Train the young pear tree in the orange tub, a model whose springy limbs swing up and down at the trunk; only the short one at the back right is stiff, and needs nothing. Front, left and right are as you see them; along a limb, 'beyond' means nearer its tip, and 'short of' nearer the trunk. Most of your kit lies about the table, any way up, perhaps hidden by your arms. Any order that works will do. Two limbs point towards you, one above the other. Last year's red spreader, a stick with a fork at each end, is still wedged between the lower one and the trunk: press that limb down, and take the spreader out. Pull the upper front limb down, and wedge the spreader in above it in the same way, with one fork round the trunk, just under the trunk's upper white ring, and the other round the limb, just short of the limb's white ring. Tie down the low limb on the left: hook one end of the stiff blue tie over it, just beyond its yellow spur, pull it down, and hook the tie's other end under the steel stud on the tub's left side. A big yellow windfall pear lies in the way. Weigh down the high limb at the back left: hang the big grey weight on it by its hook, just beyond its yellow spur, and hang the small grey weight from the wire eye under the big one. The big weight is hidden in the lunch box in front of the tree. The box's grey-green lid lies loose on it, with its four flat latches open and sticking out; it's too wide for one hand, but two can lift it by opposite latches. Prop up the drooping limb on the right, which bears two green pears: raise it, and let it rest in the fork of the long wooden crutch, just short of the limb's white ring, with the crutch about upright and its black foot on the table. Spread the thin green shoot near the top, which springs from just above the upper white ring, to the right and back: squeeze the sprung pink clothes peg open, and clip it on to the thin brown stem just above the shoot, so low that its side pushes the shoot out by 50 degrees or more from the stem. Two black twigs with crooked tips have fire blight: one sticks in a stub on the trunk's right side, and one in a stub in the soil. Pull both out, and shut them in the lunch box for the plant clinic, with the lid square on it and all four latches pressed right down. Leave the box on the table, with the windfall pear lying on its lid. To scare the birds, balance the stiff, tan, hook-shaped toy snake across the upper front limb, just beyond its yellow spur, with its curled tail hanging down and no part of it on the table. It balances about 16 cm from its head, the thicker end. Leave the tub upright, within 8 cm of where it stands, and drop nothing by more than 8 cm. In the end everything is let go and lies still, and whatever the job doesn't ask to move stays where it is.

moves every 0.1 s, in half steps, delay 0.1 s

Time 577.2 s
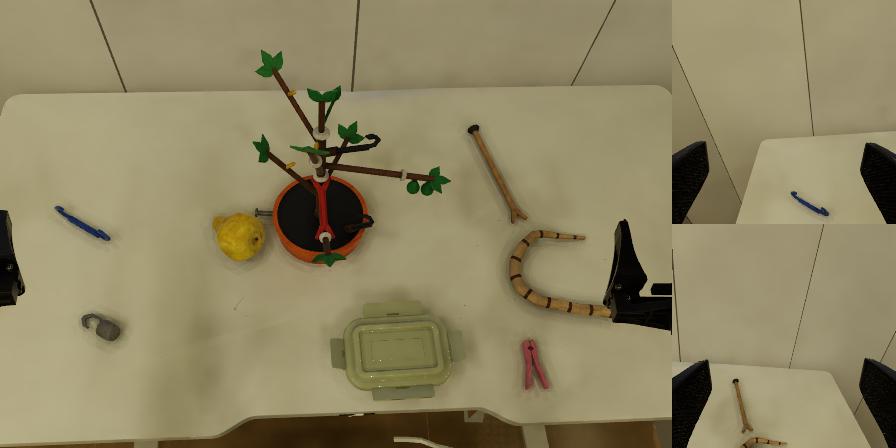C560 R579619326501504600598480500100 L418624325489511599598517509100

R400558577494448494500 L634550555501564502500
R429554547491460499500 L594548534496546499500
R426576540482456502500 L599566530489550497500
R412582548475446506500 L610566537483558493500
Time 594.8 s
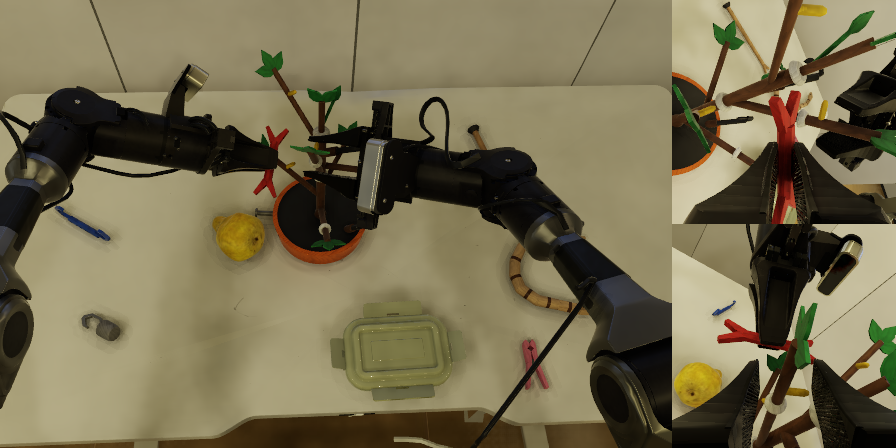C560 R495652360409526532509437577034 L485657362590541513543419461010

R488478508500502508500 L494508500
R488478508500502506500 L494508500
R492476500502500506500 L494508500
R497474497502498508500 L494508500
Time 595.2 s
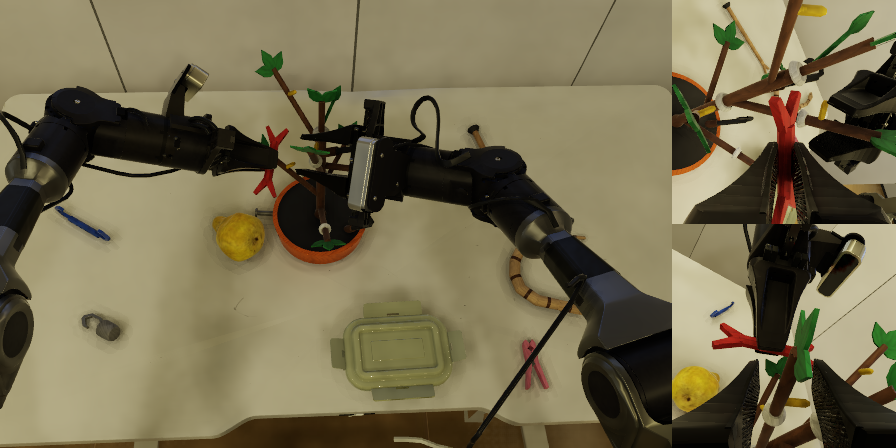C560 R493652360409525532510437577034 L485657362590541513543419461010

R501476496504498507500 L496508499
R501474496504498507500 L497508499
R501476496502498506500 L497506499
R501476496502498506500 L497504499
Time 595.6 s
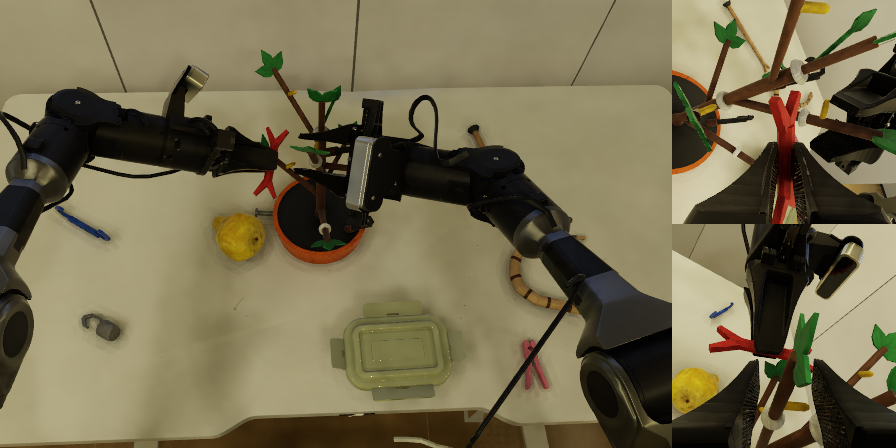C560 R493652360409525532510436577034 L485658362590542512543418461010

R501476496502498506500
R501476496502498506500
R501476496502498506500
R501476496502498506500
R501476496502498506500
R501478496502498506500
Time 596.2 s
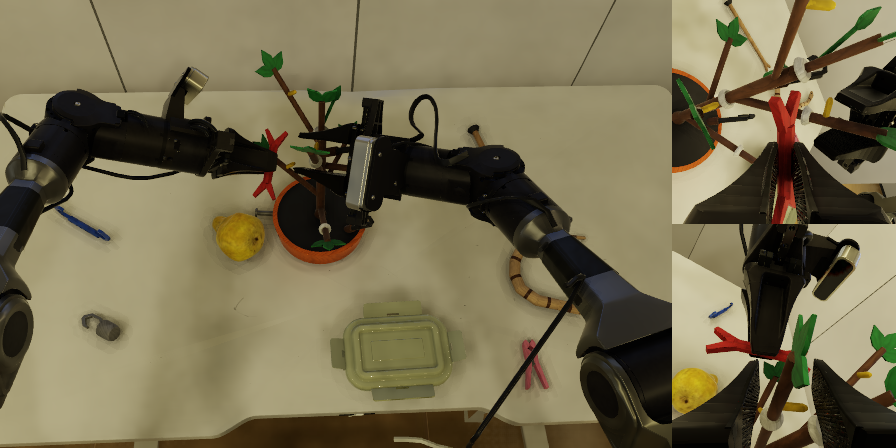C560 R493651360409525532510436576034 L485658362590542512543418461010

R501482496
R501486497
R501486497
R499486498
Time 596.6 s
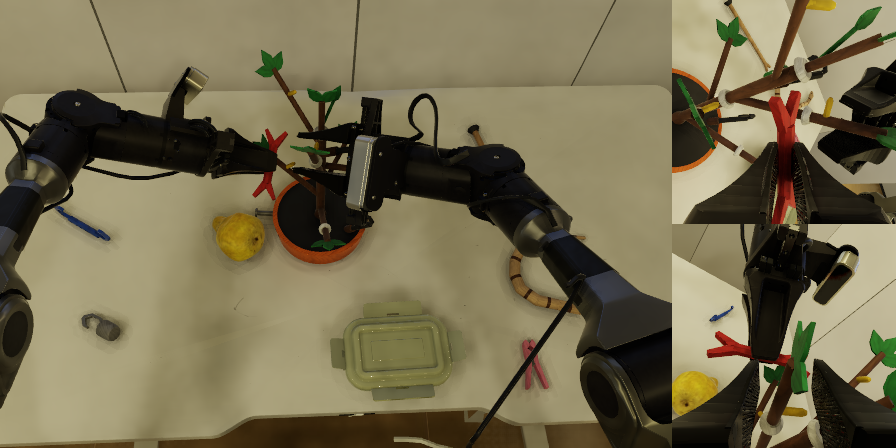C560 R492650360408524531509436576034 L485658362590542512543418461010

R501486497
R501486497
R501488497
R501488497
R501488497
R501488497
R501488497
R501490497
R502492499
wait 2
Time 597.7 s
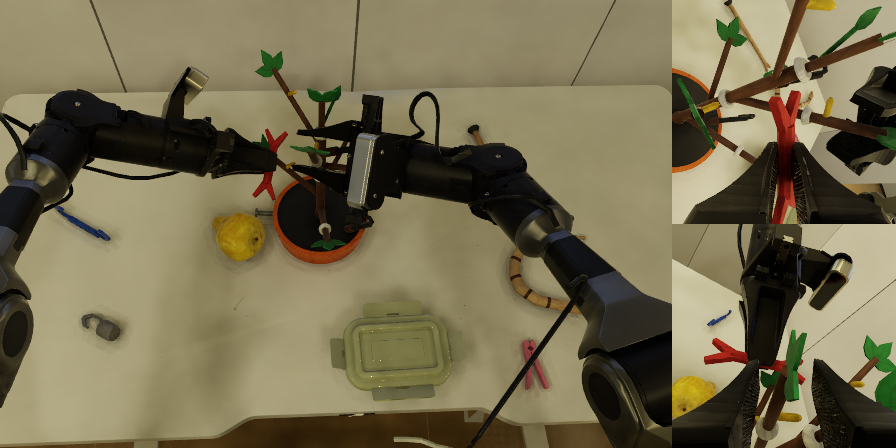C560 R492649360408523531510436576034 L485658362590542512543418461010

hold
R503502495502502499500
R503502489504504499500
R500516473508506498500
R497530463511506496500
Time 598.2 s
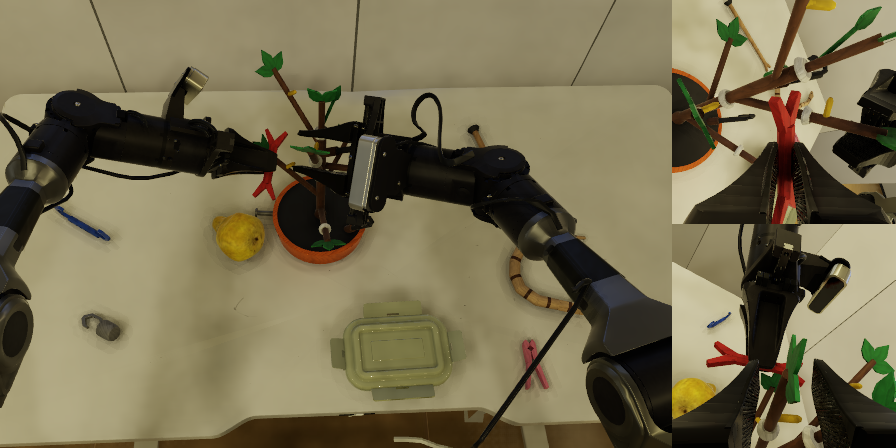C560 R493648358408521532511435575034 L485658362590542512543418461010

R491542459517506495500
R491546457521506493500
R491554457524506490500
R489560457524506490500
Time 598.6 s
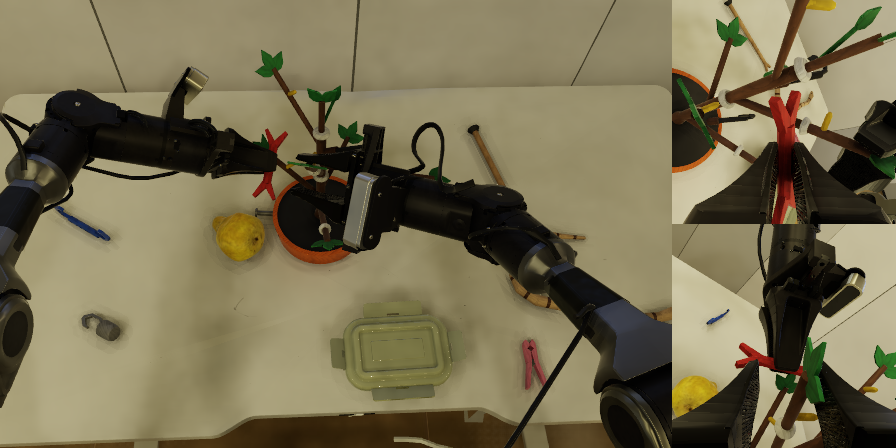C560 R492652352409518537513428568034 L485658362590542512543418461010

R489564459524506490500
R488568460524506490500
R489580466521506487500
R490590468521506485500
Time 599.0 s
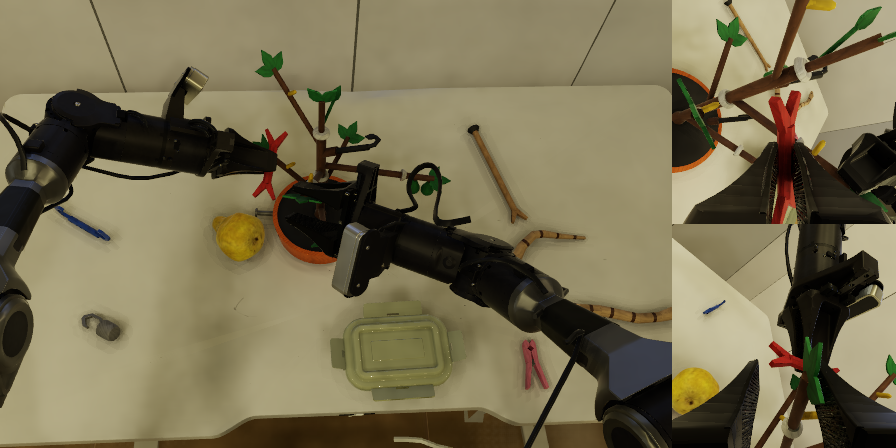C560 R491658346411514543514418556035 L485658362590542512543418461010

R491592471517504486500
R492596473515504487500
R493586479508502487500 L508498498
R497576482503502489500 L515498493
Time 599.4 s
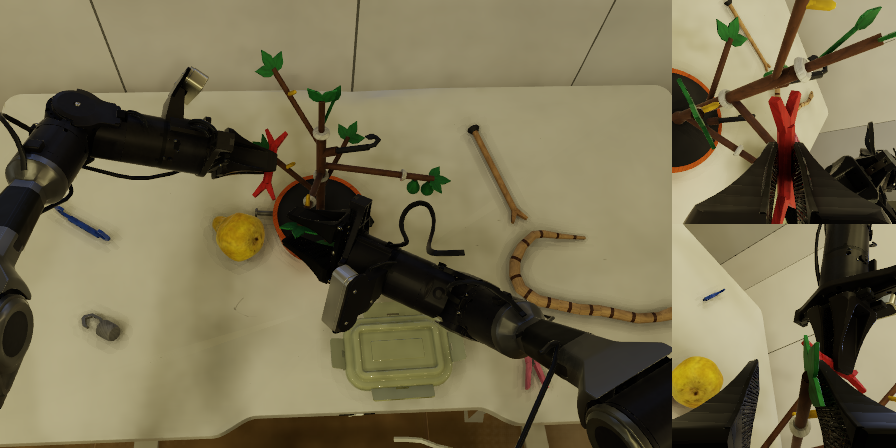C560 R490666342413510548513410542035 L485658362590542512543418461010

R496558489497500490500 L531496492
R498546492495500491500 L544494493
R496540495493498492500 L543494497
R498540492493498492500 L537496499
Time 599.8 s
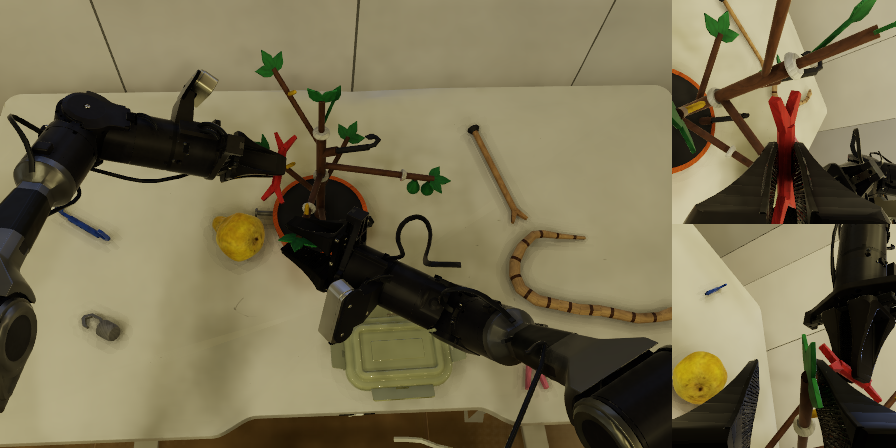C560 R489668342413509549513409540035 L489658361590542511543418461010

R498540492493498492500 L532498501
R498540492493498492500 L528500504
R498540492493498492500 L526500502
R498540492493498492500 L524500503
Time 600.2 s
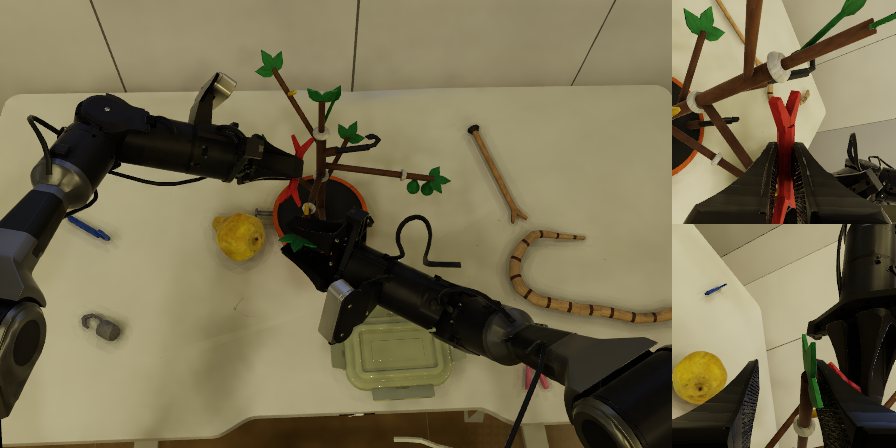C560 R489668342413509549513409540035 L494658360590542511543419461010

R498534494493498492500 L518500503
R498528494494500494500 L518500505
R501520496494500495500 L518502505
R501518496496500495500 L518502505
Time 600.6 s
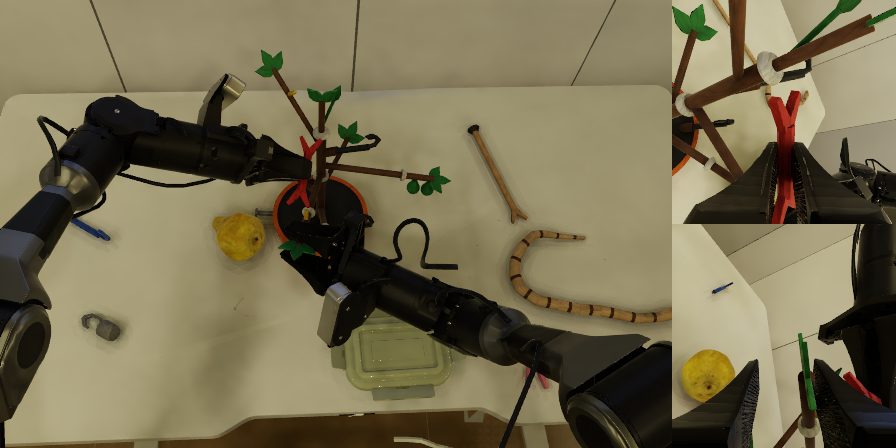C560 R489671341413511548511410541035 L496658359590542511543419461010

R501516496 L514502506
R501514497 L511502507
R501514497 L506502506
R501514497 L504502507
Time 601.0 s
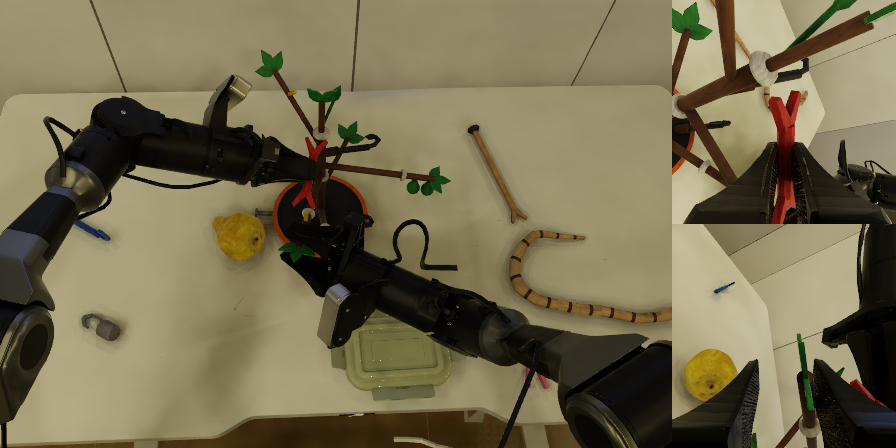C560 R489671341413511548511410541035 L498658359590542511543419461010

R501514497 L504502507
R501512497 L506502506
R501512497 L506502506
R501512497 L504502507
R501510497 L504502505
R501510497 L504502505
R501510497 L504502505
R501510497 L504502505
R501510497 L504502505
R501510497 L504502505
R502508499 L503502503
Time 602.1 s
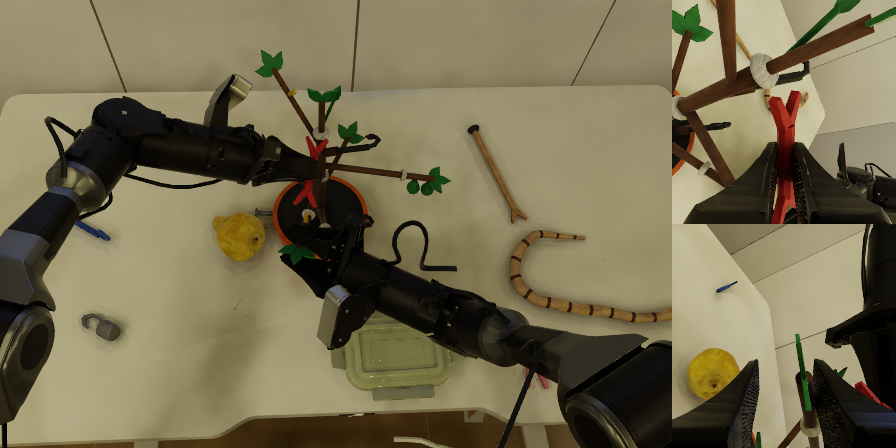C560 R489672341413512548510410542035 L498658360590542512543419461010

R500504500 L503500503
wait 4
L497508503
L494516502502498499491
L493532504501498497491
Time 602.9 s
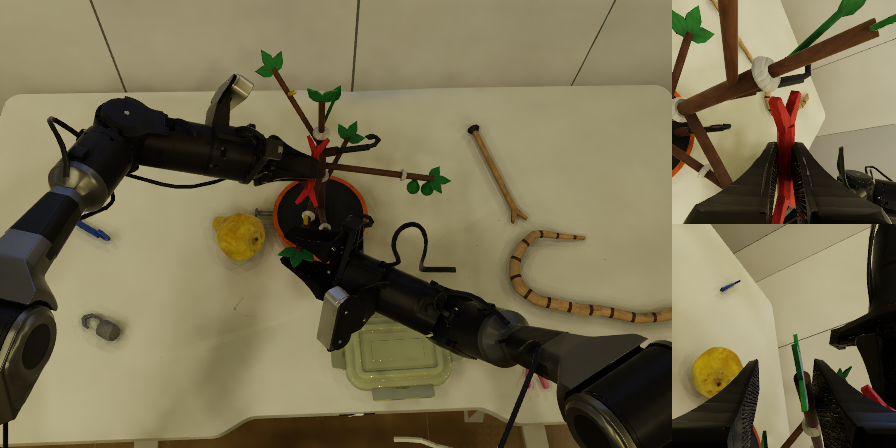C560 R489673341413513548510410542035 L498658360590542513543418462010

L491546505501496497491
L493536513503498497491
L496524520
L496512522508500498491
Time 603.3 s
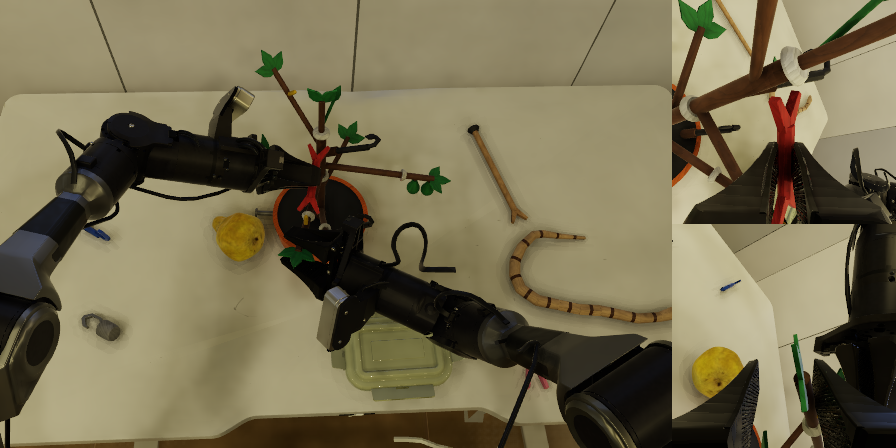C560 R489673341413513548510410542035 L499664361591540514542418461010

L497504524512500498491
L495498518522500497491
L494494514526498496491
L495496510524498497491
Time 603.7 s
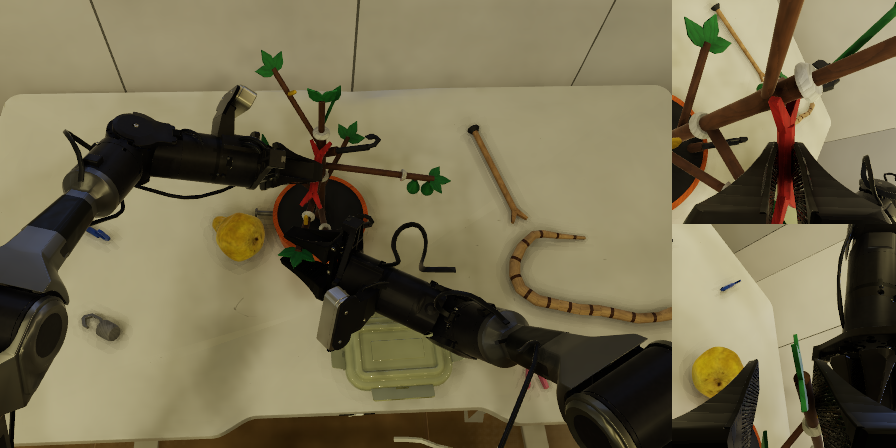C560 R489673341413513548509410542035 L499665364591538516541420456010

L494498506520498498491
R505492503 L497498505512498498491
R508484506 L501496502
R507474508498500501500
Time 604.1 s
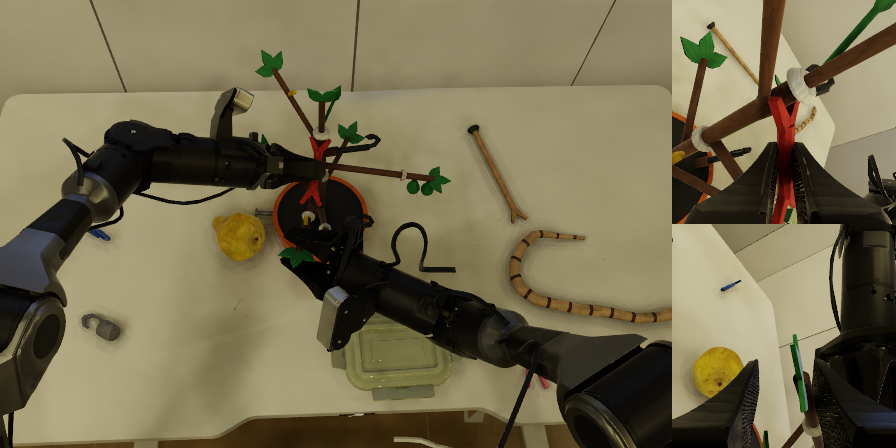C560 R489673341413514548509410544035 L499664364592534519539424449010

R507462510498500501500
R507454515493498504510 L499498503
R507452517491498505510
R508450519490498507511
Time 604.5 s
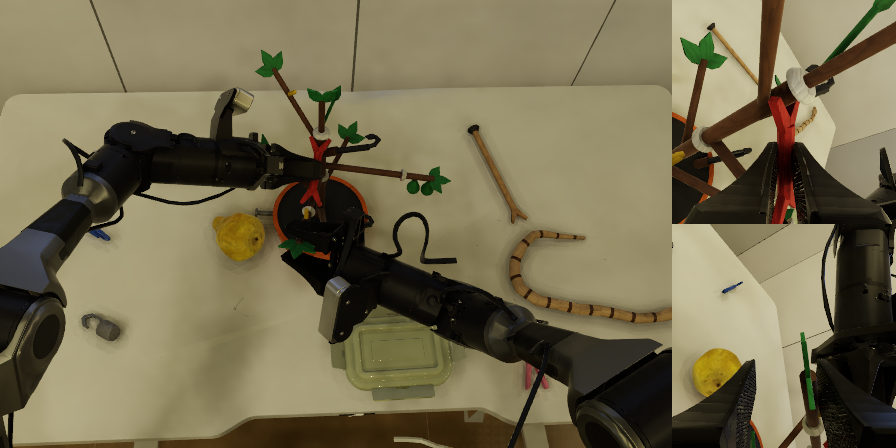C560 R489669342413517546508413548043 L499665364592534519539424448010

R508448519488498508507 L499496503
R516448512490496507507
R520436502495494510505
R537440484501494510500 L496500499498500501491
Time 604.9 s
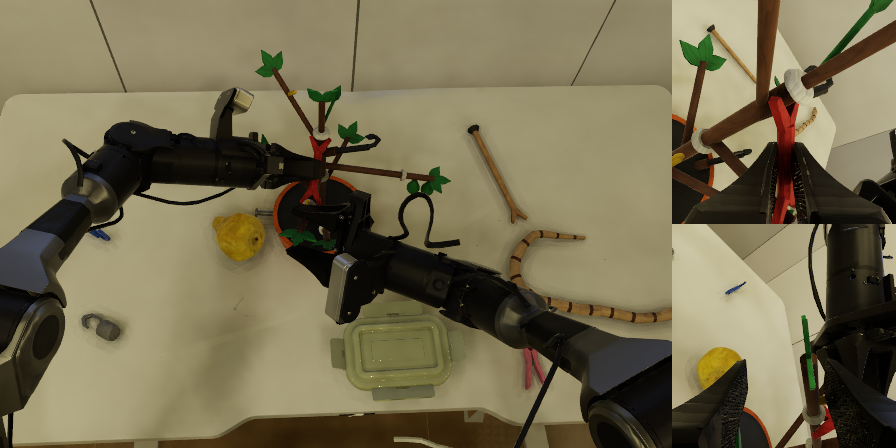C560 R492667344413522544509419557052 L499664364592534519539424448010

R546452473505494509500 L494500500
R539462471507494508500 L491500499496502501491
R535464470507494508500 L491502499494502502491
R529460472507494508500 L494504500492500502491
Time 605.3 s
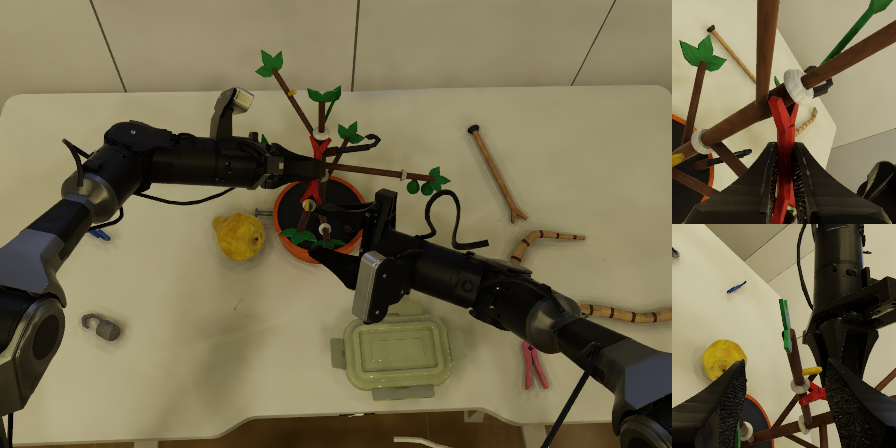C560 R499665341413522543509420559052 L499664364592534519539424448010

R528458475507494508500 L495506497492502502491
R524460476509494510500 L495506497492502502491
R515462481509494510500 L495508497492502502491
R511464482509494508500 L495508497492502502491
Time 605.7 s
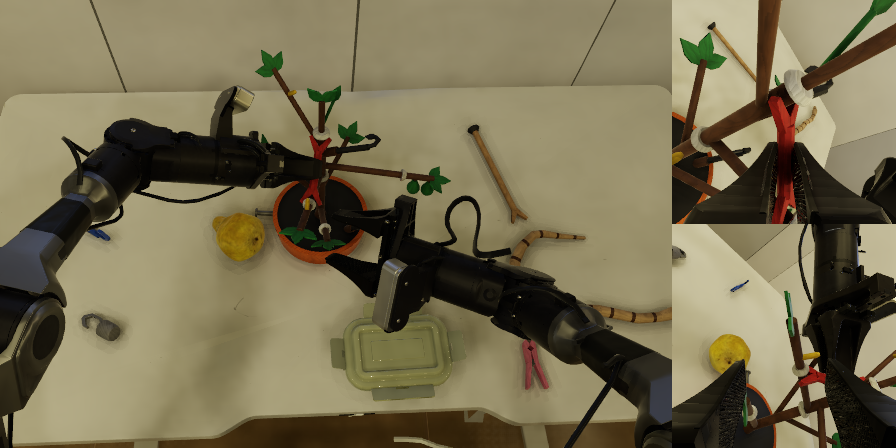C560 R504664339413522543509420559052 L499664364592535519540424449010

R509462482509494508500 L495510497492502502491
R511462482509494508500 L493510498492502502491
R506464486509494508500 L493510498492502502491
R499468490509494510500 L497506499494500500491
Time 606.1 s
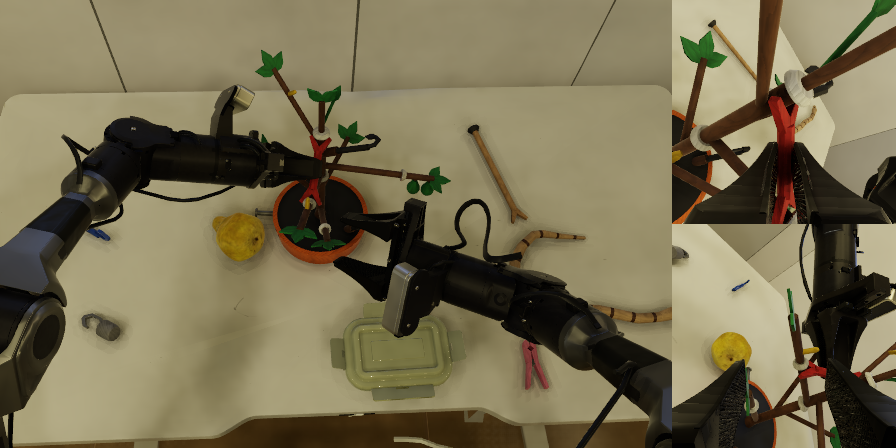C560 R506664338413522543509420559052 L499664364592536518540423450010

R492468494509494510500 L502500499
R492470496509494510500
R492470496509496508500
R492470496509496508500 L498502501
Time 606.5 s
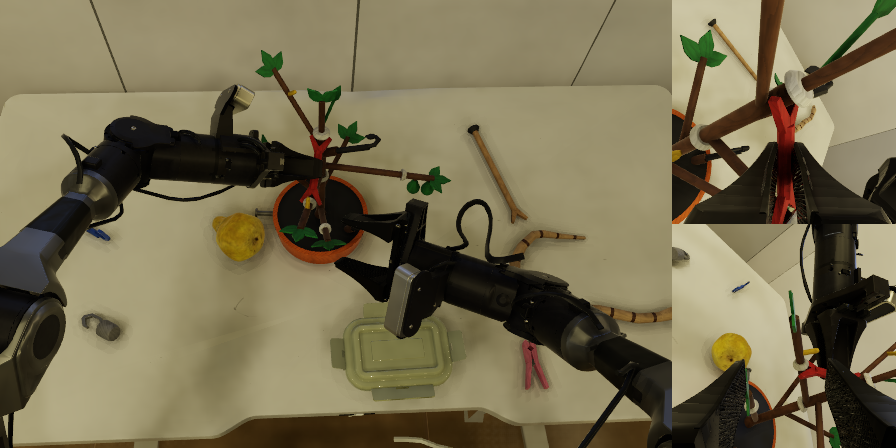C560 R506663338412522543509420559052 L499664364592536518540422451009

R492470496509496508500 L496502501
R495468497509496508500 L496504501
R495468497509496508500 L496504501
R495470497509496508500 L496504501
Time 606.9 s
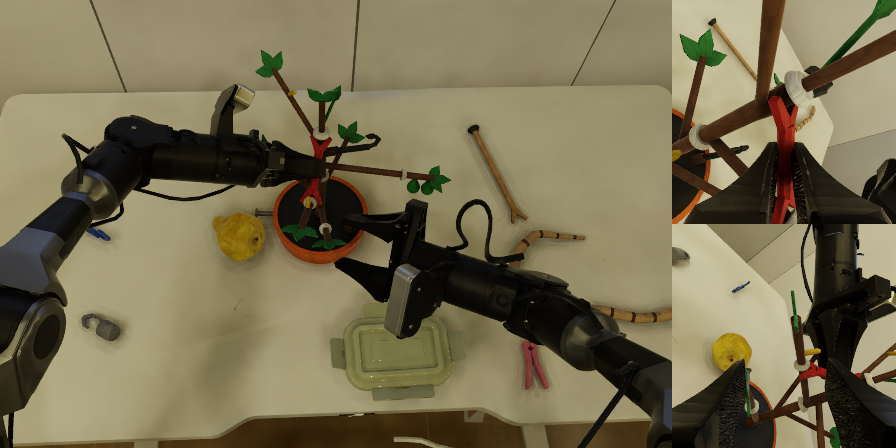C560 R506663338412522543509420559052 L499664364592536518540422452009

R492470496509496508500 L496504501
R492470496509496508500 L496504501
R492468496509496508500 L498504501
R495470497509496508500
R495470497509496508500
R495470497509496508500
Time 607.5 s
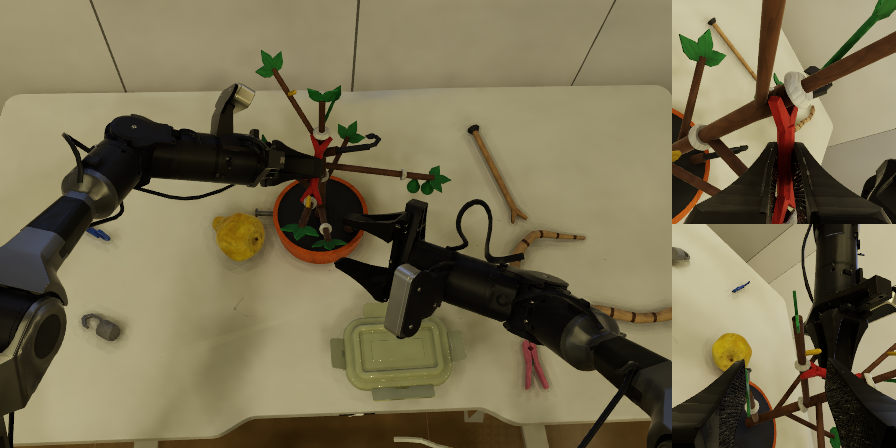C560 R506663337412522543509419559052 L499664364592536518540422452009

R492468496509496508500
R492470496509496508500
R494472495509496508500
R495472497509496508500
R495472497507496508500
R495474497507496508500
R496474499506498506500
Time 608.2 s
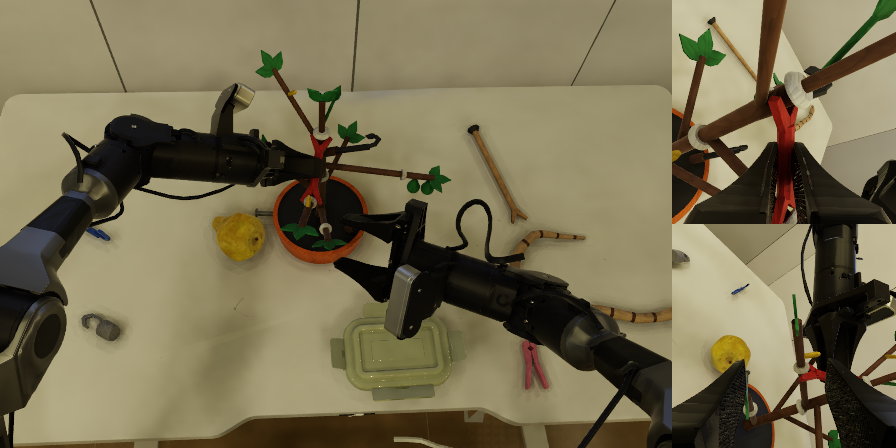C560 R506663337412521542509419558052 L499664364592536518540422452010

R496474499506498506500
R496476499506498506500
R496476499506498506500
R496476499506498506500
R496476499506498506500
R496476499506498506500 L499502498502498499514
R496478499506498506500 L499502498502498499513
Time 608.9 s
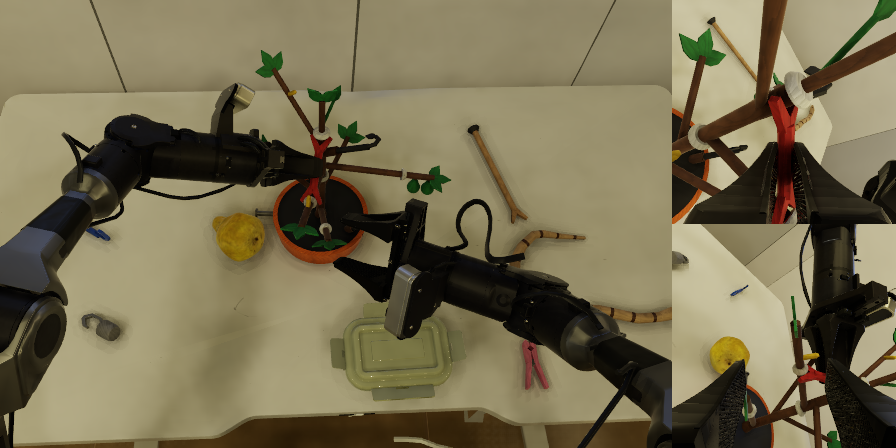C560 R505662337412520542509419558052 L499664364592536518540422452010

R497482499506498505500 L498502501500498500510
R499488498 L500494500
R499492498 L500492500
R500492500 L500492500
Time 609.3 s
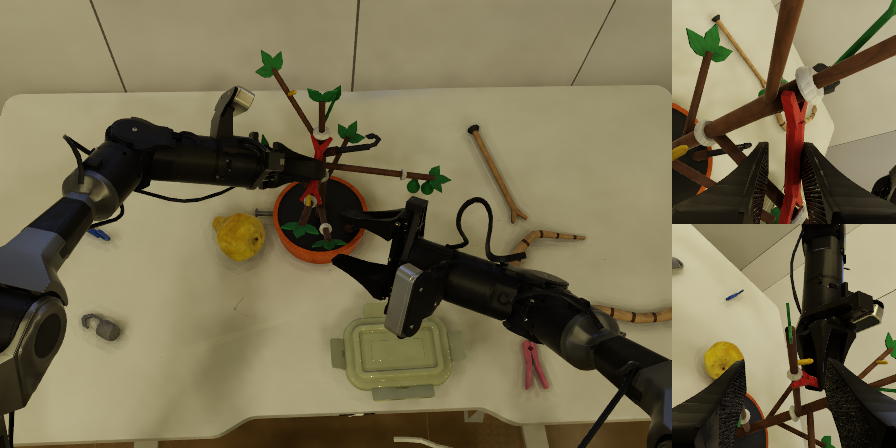C560 R505661337411518542510418556052 L499665364591537518541421454021

R505504484502506493500 L500492500
R509514468502512485500 L500492500
R505540429504516467500 L487490493504502501500
R498562400507518454500 L476488489504504501500
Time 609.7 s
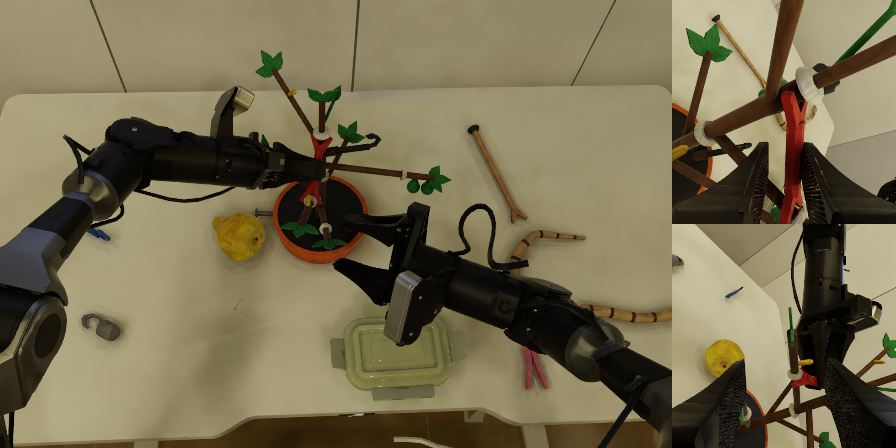C560 R505661332414522546508417555052 L499665364591537518541421454021

R484562394509514441505 L455480483504504501500
R474552403511510434505 L439472479
R502548458499516429506 L444472482
R532552501488526426505 L459474481503506501500
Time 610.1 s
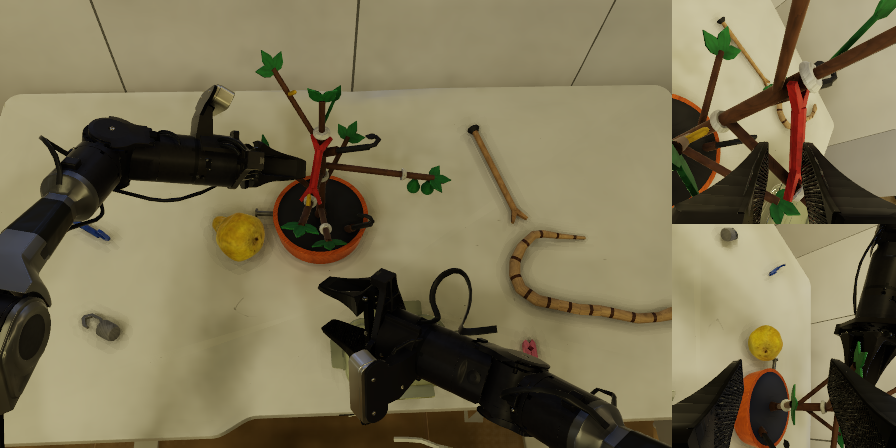C560 R500670316428546552482415550057 L490663364591536519541422454021

R587548544471540434506 L466492473502504508500
R624548556458542440500 L470508463499502511500
R647560540441540451505 L458530433494500523500
R651564522434538462500 L447550410494500533500
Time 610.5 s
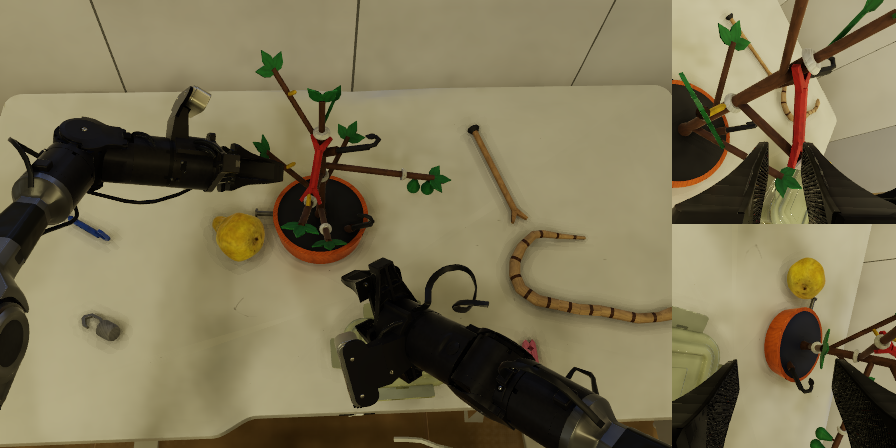C560 R517676325460574555471434569063 L485664359589541518545422455021

R646566499428534476500 L442562388495506544509
R643566481424530486500 L447568376498512547509
R624564461418526500500 L457570369503522549515
R608560450418522511500 L465570366508530552511
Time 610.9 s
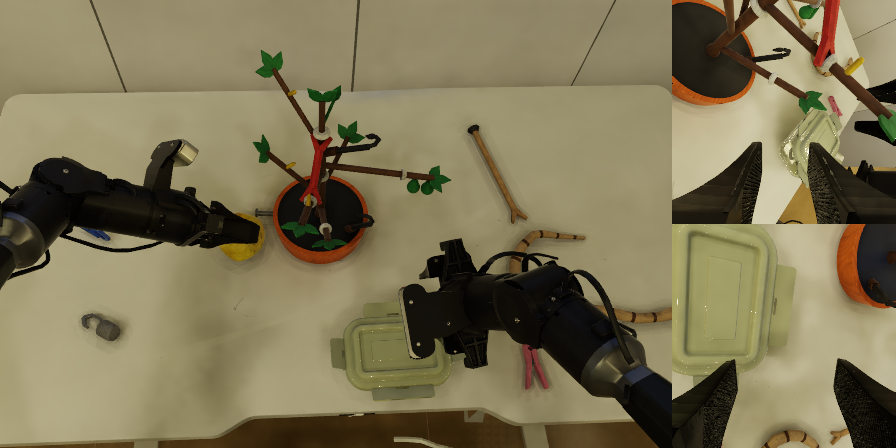C560 R541686325477593527483469593064 L476674339578562512560433456035

R573546452431514515500 L482566367517544553518
R544530461448508516500 L496564367522556556513
R519514475470502511500 L518554390529568552517
R507506481485500507500 L532546413534574548511
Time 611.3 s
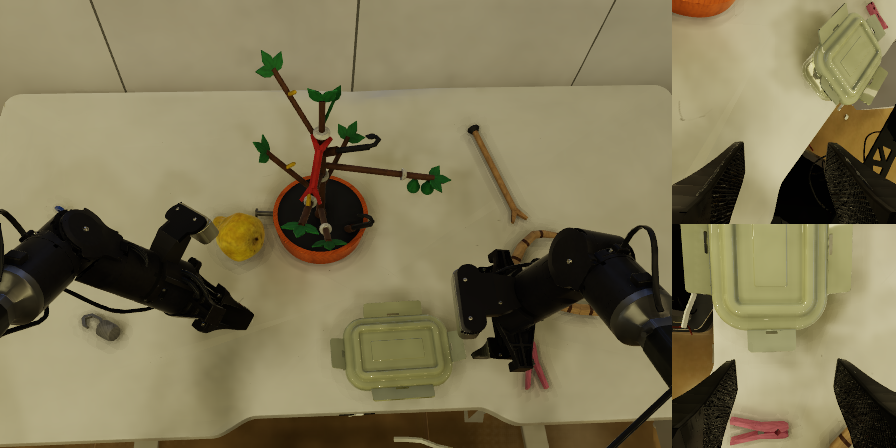C560 R550692321471596503492495600064 L475684320561579501562453438055

R505502488492498502500 L555536447538576541508
R503502489494498500500 L573532473540578536500
R503504489494498500500 L597520508544572526500
R503504489494498500500 L614514530546566519500
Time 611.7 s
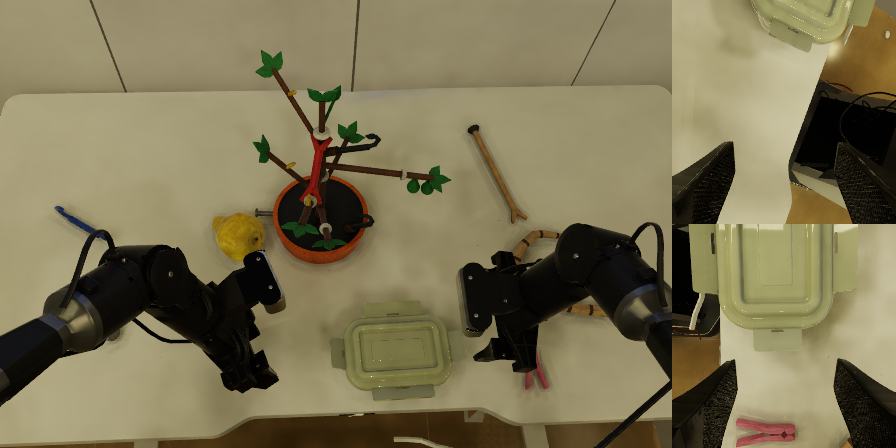C560 R550692320470595500492497600064 L487691310539592495532481407065

R503502489494498500500 L597504535536546510500
R503502489494498500500 L575500531528532504500
R503504489494498500500 L538496522517516501500
R503504491 L519496513511508501500
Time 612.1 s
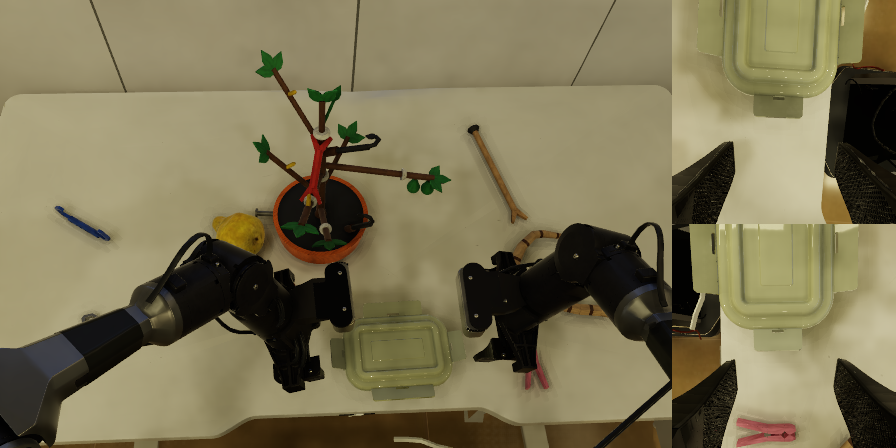C560 R550692320470595500492497600064 L501692315535594502512497401065

R503502491 L506496506504504501500
R503502489 L504496505
R503502491 L503496503
R503504489 L503498501
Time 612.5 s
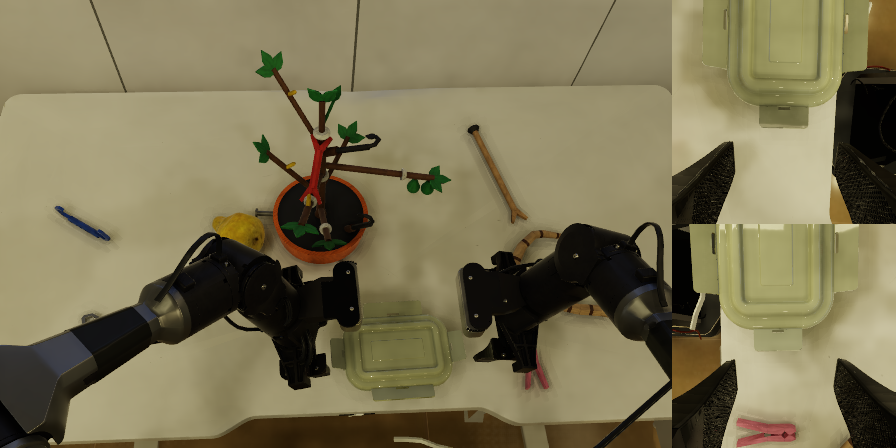C560 R550692320470595500492497600064 L501692315535594502511498401065

R503502489
R503502489 L503496501
R503504489 L503496501
R503504489 L503498501
R503502491
R503502491 L503496501
R503502491 L503496501
R503504489 L503496501
R503504489 L503496501
R503502491
R504502492
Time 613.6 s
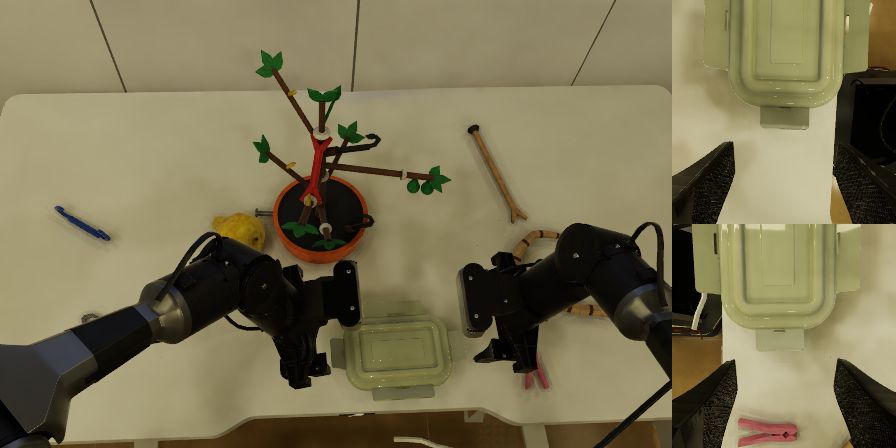C560 R550692320470595500492498600064 L502692315535594503511499401065

R502502493
R502502493
R502502493
R502502493
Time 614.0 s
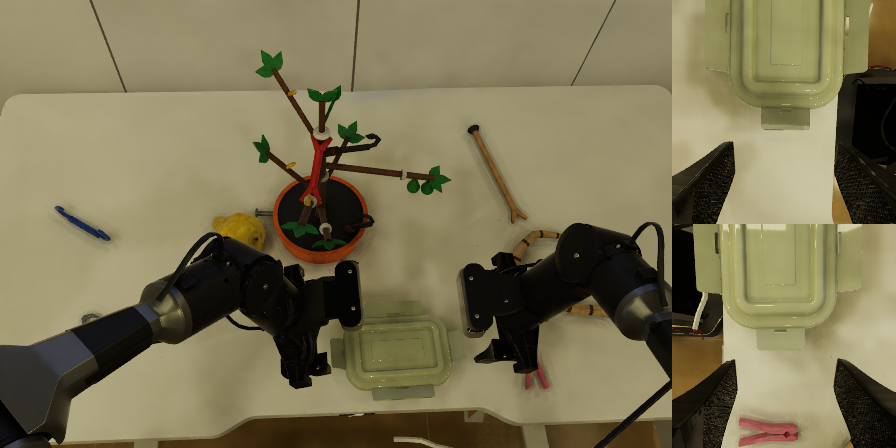C560 R550692320469595499492498600064 L502691315535594503510499401065

R502502493
R503502495
R501502497
hold
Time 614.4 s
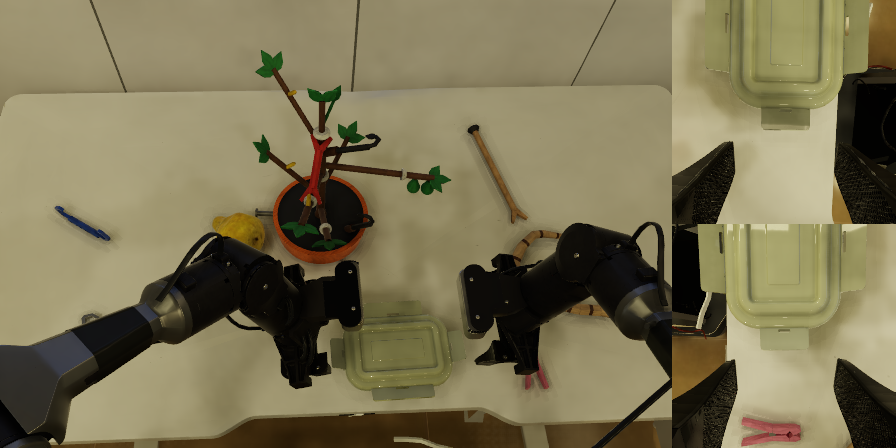C560 R551692319469595498492499600064 L502691315535594503510499401065

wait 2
R495512497 L503512497
R491524497 L506524494498500501500
R487536498502500499495 L511538496498500501495
R485540498502500499495 L515546500498498501495
R484538501 L515544502
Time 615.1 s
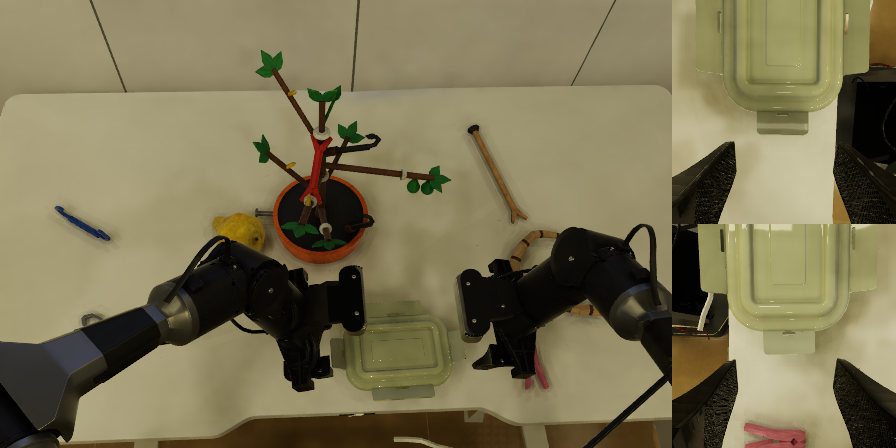C560 R550696318470595497492501600061 L503695315534594502509499400061

R487528500 L513532500
R489524499 L510526499
R489522499 L510524499
R490522501 L508524500
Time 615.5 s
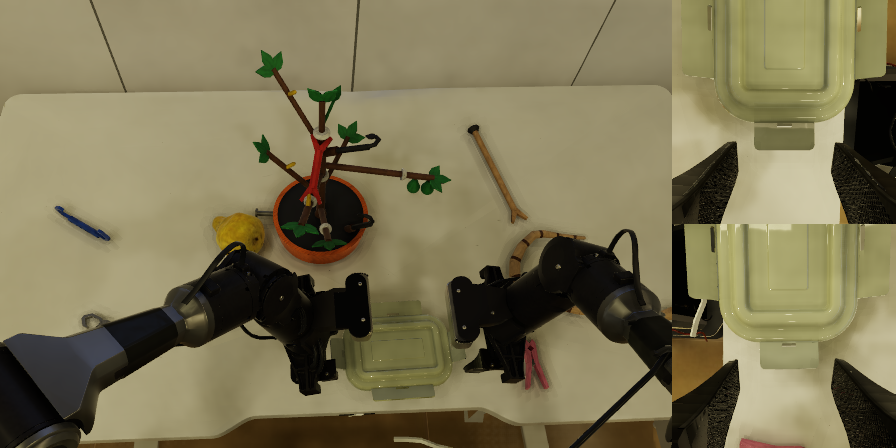C560 R548699318470595497492501600061 L504699315533594502509499400061

R492518500 L508520498
R494516500 L505518496
R495516497 L505516496
R497510499 L504510501
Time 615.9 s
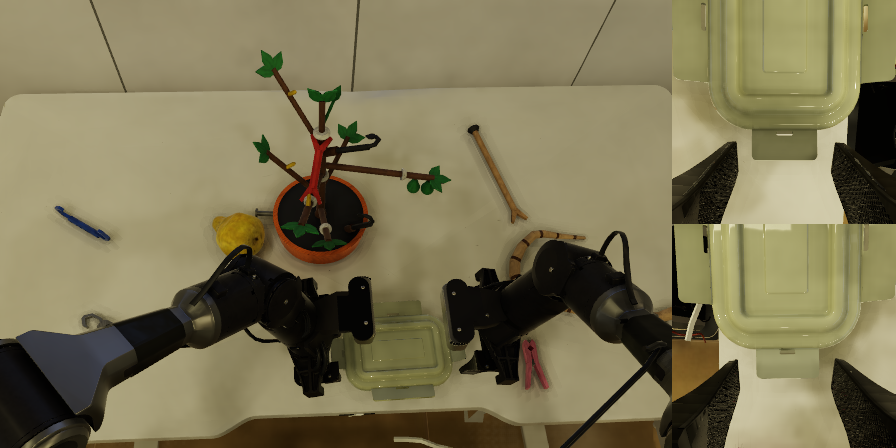C560 R547702319470595497492501600061 L505702315533594502509499400061

R498504501 L506504505501498497500
R498502501500500500495 L506502505501498497495
R499502503502500499495 L506502505501498497495
R499502503502500499490 L506502505501498497490
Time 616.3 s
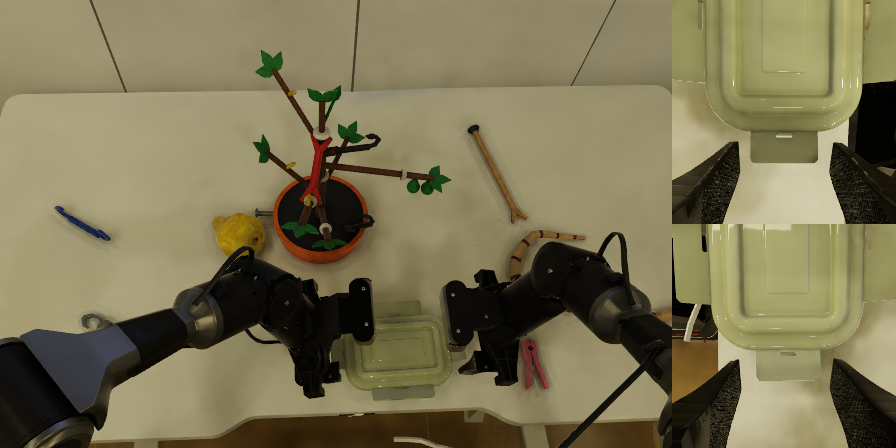C560 R547702319470595497492501600058 L505702315533594502509499400058

R497502503502500499490 L506500505501498497490
R497502503502500499490 L506500505501498497490
R497502503502500499490 L504500505501498497490
R499500503502500499490 L504500505501498497490
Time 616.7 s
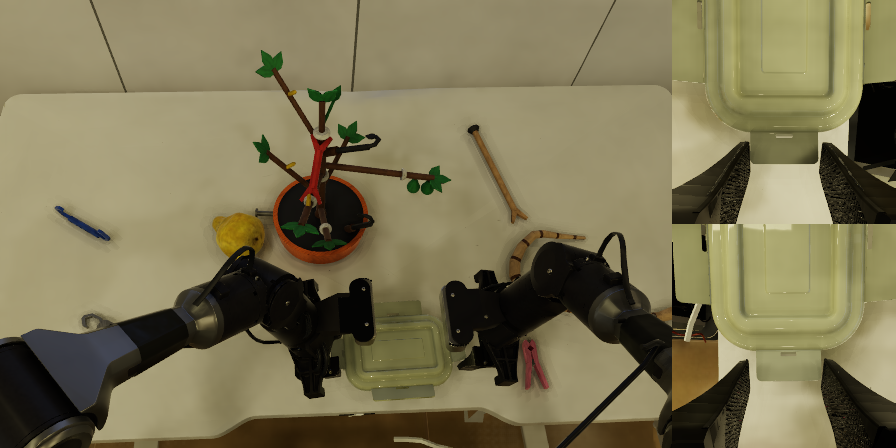C560 R547702319470595497492501600044 L506702315533594502509499400042

R499500503502500499490 L504500505501498497490
R499500503502500499490 L504500505501496497495
R499500503502500499495 L503500503501496497495
R499500503502500499495 L503500503501496497495
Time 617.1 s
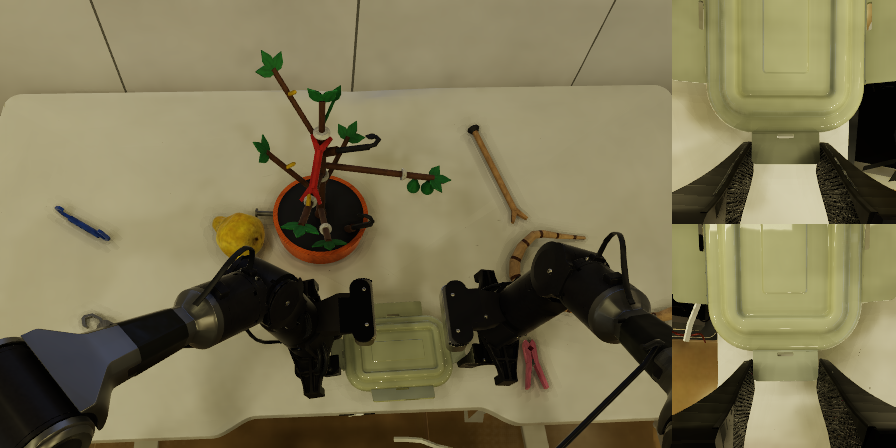C560 R547702319470595497492501600041 L506702315533594502508499400041

R499502503502500499495 L504500505501498497505
R499500503502500499505 L503500503
L503500503
L503500503
L503500503
L504500505
L503500503
L503500503
L503500503
L503500503
L503500503
L503500503
R502488499 L500486500
R504474501504502499500 L497470497500498500500
R500456500 L491452499
R492440500502500499500 L485438500
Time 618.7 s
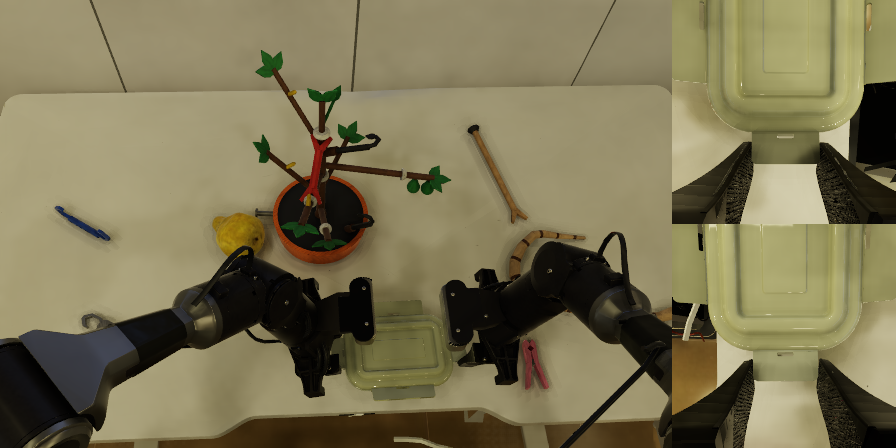C560 R548701319470595498492500600041 L506701316534594503508501400041

R463454503500502500500 L456452499494498502500
R436472503500504500500 L429470499494502502500
R434486504 L427486495494504502500
R428494504501506502500 L425494494494504500500
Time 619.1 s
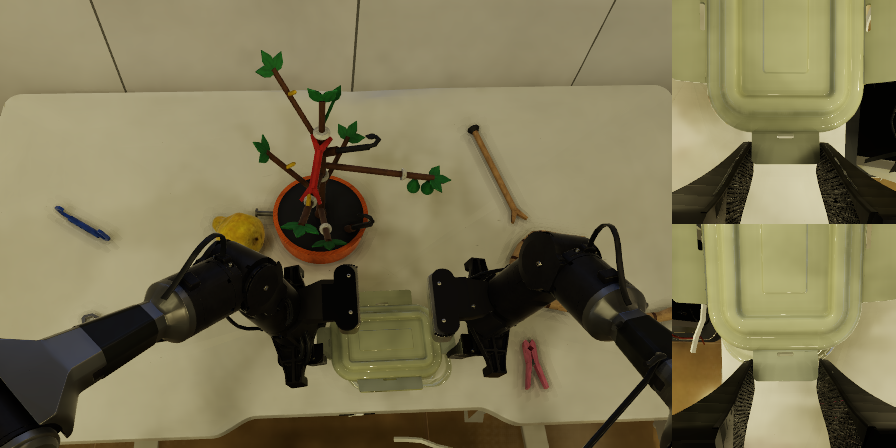C560 R541695319471596499493499600041 L499695317534594503507501400041

R424498505501506502500 L420494498494504500500
R426498506501506502500 L424494498496504499500
R423496507501508502500 L422494499496506499500
R421496508503508501500 L418494498496506499500
